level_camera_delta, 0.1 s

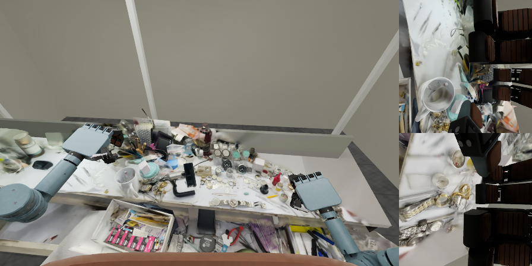R 397 615 387, 23 90 36, -21 41 -89, 0, tips -71 -89 88, -68 -96 101, -41 -91 86, -14 -82 62, 5 -92 52. L -328 447 453, -3 97 25, -11 -25 96, 36, tips -73 78 104, -75 121 111, -53 135 111, -12 83 62, 8 92 53. Base. Camera 698, 0 63 78, 100 1 0

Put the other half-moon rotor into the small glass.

R508499508497498501500t500500500i500499500m500500500r500500500l500500500 L500500500500500500501t500500500i500500500m500499500r500500500
